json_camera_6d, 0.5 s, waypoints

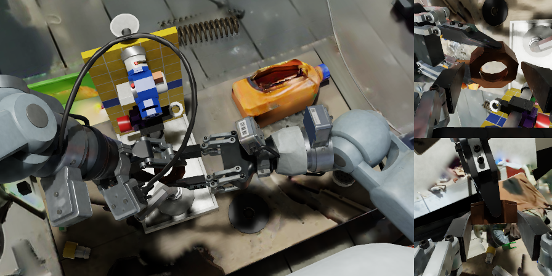R -53 50 751, -99 16 -1, -14 -82 55, 45. L -61 50 746, 50 17 85, -82 41 40, 59. Camera 984, 0 -38 -92
{"right": {"position": [-0.053, 0.050, 0.751], "rotation": [-0.079, -0.545, -0.835, -0.137, -0.823, 0.551], "gripper": 0.045}, "left": {"position": [-0.061, 0.050, 0.746], "rotation": [0.278, 0.898, -0.342, -0.821, 0.407, 0.401], "gripper": 0.059}}

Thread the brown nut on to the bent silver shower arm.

{"right": {"position": [-0.054, 0.050, 0.751], "rotation": [-0.078, -0.546, -0.834, -0.137, -0.823, 0.551], "gripper": 0.000}, "left": {"position": [-0.060, 0.051, 0.746], "rotation": [0.281, 0.896, -0.344, -0.821, 0.410, 0.397], "gripper": 0.006}}
